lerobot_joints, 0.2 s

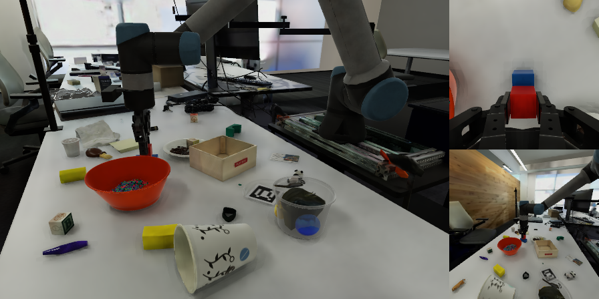R joints -198 -59 97 -128 -90 1, 638 -63 64, 0 0 -100, -31 -95 0, 28. Camera 731 689 358, -37 -84 -39, -92 40 0
{"j1.pos": -197.7, "j2.pos": -59.2, "j3.pos": 97.2, "j4.pos": -128.1, "j5.pos": -90.0, "j6.pos": 0.5, "grip.pos": 32}

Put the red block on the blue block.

{"j1.pos": -197.7, "j2.pos": -59.1, "j3.pos": 97.7, "j4.pos": -128.6, "j5.pos": -90.0, "j6.pos": 0.5, "grip.pos": 65}
